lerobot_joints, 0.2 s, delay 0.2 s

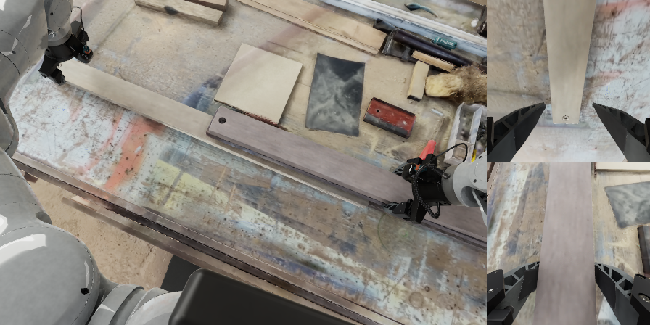R joints -59 -29 44 -96 7 21 67, 380 -221 63, 3 43 -90, 100 -6 0, 70. L joints 21 -29 -4 -43 17 -16 -67, 426 613 66, 1 23 -97, -100 5 0, 78. Camera 86 27 835, 30 11 -95, 34 -94 0
{"right_j1.pos": -59.0, "right_j2.pos": -29.5, "right_j3.pos": 43.9, "right_j4.pos": -95.8, "right_j5.pos": 6.6, "right_j6.pos": 20.6, "right_j7.pos": 67.3, "right_grip.pos": 89, "left_j1.pos": 20.9, "left_j2.pos": -29.3, "left_j3.pos": -3.8, "left_j4.pos": -42.8, "left_j5.pos": 16.5, "left_j6.pos": -16.0, "left_j7.pos": -66.6, "left_grip.pos": 99}

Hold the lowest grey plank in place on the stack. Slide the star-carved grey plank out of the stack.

{"right_j1.pos": -59.0, "right_j2.pos": -29.5, "right_j3.pos": 43.9, "right_j4.pos": -95.8, "right_j5.pos": 6.6, "right_j6.pos": 20.6, "right_j7.pos": 67.3, "right_grip.pos": 60, "left_j1.pos": 20.0, "left_j2.pos": -28.3, "left_j3.pos": -4.1, "left_j4.pos": -44.8, "left_j5.pos": 16.5, "left_j6.pos": -15.4, "left_j7.pos": -67.8, "left_grip.pos": 100}
